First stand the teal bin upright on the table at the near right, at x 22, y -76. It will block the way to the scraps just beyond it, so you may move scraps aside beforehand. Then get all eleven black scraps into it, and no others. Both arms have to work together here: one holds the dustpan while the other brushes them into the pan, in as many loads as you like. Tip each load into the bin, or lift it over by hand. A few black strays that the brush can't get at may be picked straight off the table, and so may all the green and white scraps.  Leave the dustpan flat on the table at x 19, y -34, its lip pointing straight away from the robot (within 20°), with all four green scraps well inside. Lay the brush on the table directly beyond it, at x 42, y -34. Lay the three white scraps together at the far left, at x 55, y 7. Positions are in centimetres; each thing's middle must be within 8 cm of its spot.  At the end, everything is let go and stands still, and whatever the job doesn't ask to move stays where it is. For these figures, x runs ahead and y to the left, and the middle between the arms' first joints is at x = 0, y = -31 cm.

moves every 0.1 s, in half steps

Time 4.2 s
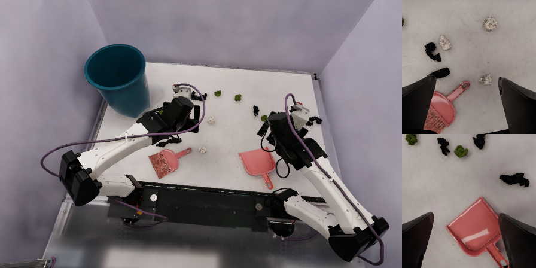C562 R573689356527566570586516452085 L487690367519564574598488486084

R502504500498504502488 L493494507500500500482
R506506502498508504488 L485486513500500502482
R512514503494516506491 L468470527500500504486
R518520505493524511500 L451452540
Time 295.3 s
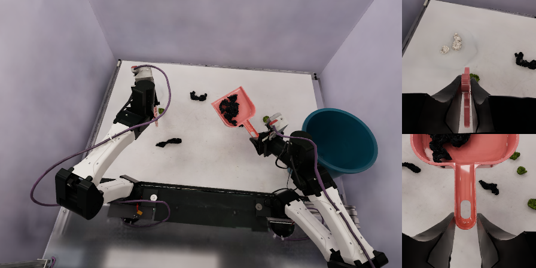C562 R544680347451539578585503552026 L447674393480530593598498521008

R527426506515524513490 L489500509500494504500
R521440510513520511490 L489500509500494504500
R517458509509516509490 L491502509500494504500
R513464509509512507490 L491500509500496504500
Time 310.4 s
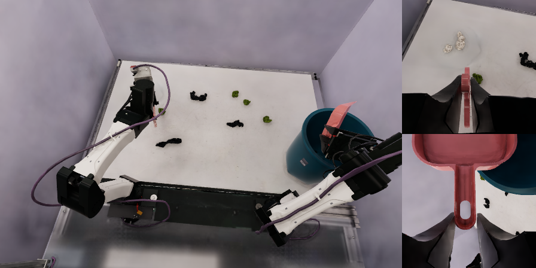C562 R599645336518560578477580444026 L446675394478531592597499524008

R511470513531532542490
R517472511533532539490
R523470510533532539490
R527472510533532539490
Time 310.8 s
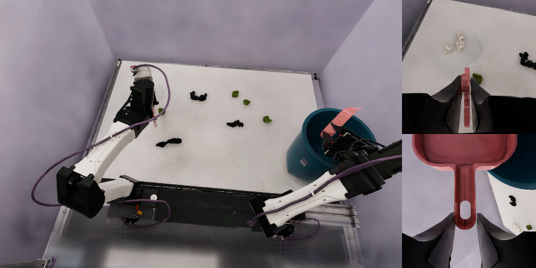C562 R602644337521555581455579458026 L446675394478531592597499524008

R525472508533528535490
R517472507528520528490
R514474505526518522490
R512474505524516520490
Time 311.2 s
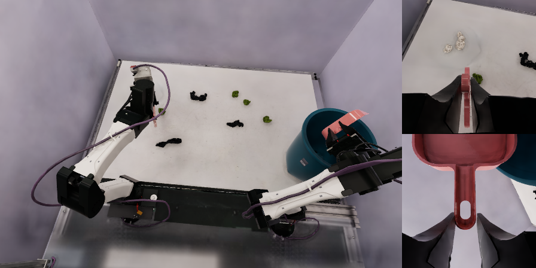C562 R607642337524549584437574475026 L446675394478531592597499524008

R514478505524518522490
R514478505522518522490
R516478503522516520490
R512478503517512515490
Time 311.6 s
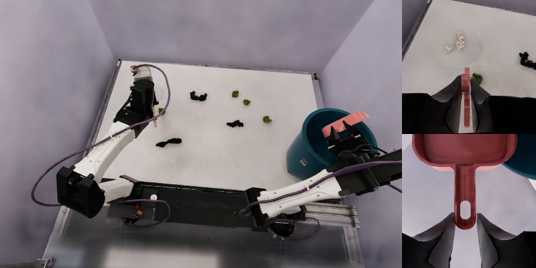C562 R609641337526545585428568486026 L446675394478531592597499524008

R508480501515508509490
R502484504510504503490
R498486502508502501490
R498488502508502499490
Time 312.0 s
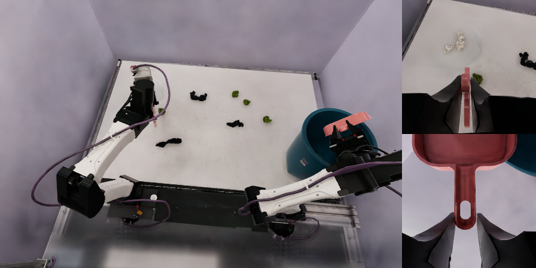C562 R610641337527544586426566490026 L446675394478531592597499524008

R500488500506502500490
R500488502506500500490
R498488502
R498488502
R498488502
R498488502
R498488502
R498488502
R498488502
R498488502
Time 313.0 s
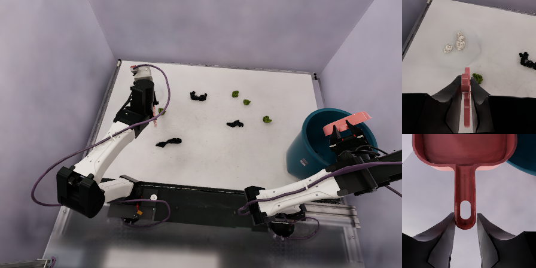C562 R610640337527543586426566490026 L446675394478531592597499524008

R500488502
R500490502
R500490502
R498490500502498496490 L497500492
R496490500499496492490 L495502486502498498500
R488492501495490484490 L489506465
R480494502488482477490 L481510443502496494500
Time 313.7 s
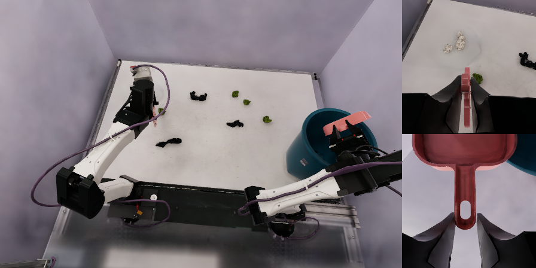C562 R609640337526543586427568488026 L445675393478530593597498524008

R472494500483476467490 L473516418501494492500
R468494501477470462490 L466522406501492490500
R476496498481478467490 L472526428498492494500
R476500496479478466490 L474536428496494494500
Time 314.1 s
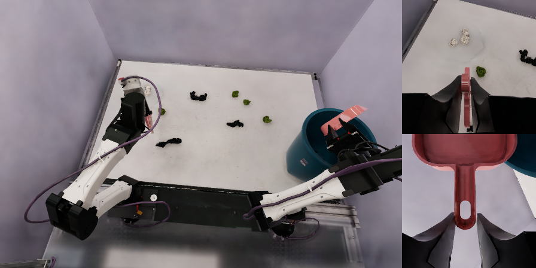C562 R605640338520546586439575474026 L440673382477527594596492526008

R477504494477480464490 L476542426494494494500
R481502493481484469490 L481546437492496497500
R483500491479482466490 L480542429496494496500
R487504489479482462490 L480544429498492496500
